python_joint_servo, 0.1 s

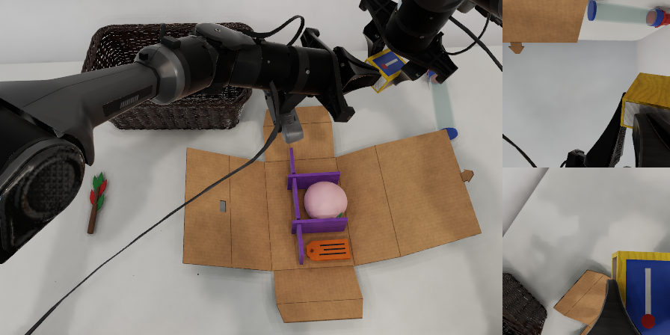R joints 21 111 -93 -4 62 71, 430 -167 175, 27 4 -96, -74 -63 -23, 44. L joints -33 125 -90 -84 40 -72, 400 -132 181, 22 -89 -40, 97 22 3, 0. Camera 6 11 625, 50 4 -86, -1 -100 -5
right.servo_j([0.370, 1.938, -1.624, -0.076, 1.076, 1.245])
right.gripper.move(0.044)
left.servo_j([-0.569, 2.176, -1.568, -1.468, 0.696, -1.257])
left.gripper.move(0.000)

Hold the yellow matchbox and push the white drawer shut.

right.gripper.move(0.040)
left.servo_j([-0.567, 2.175, -1.571, -1.470, 0.690, -1.253])
